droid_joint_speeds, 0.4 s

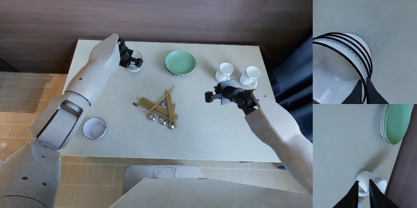R joints 4 -43 20 112 52 -14 49, 524 -239 182, 62 19 -76, 74 20 65, 14. L joints 38 23 -40 -57 -52 -8 67, 726 218 99, 21 -10 -97, -89 40 -23, 6. Torso joints -442. Base. Head 0 67. Camera 159 60 841, 39 -1 -92, 1 -100 1

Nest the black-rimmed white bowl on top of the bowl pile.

[0.00, 0.00, 0.00, 0.00, 0.00, 0.00, 0.00, 0.84, 0.00, 0.00, 0.00, -0.01, 0.00, 0.00, -0.01, 0.82, 0.000, 0.000, 0.000, 0.000, 0.00, 0.00]
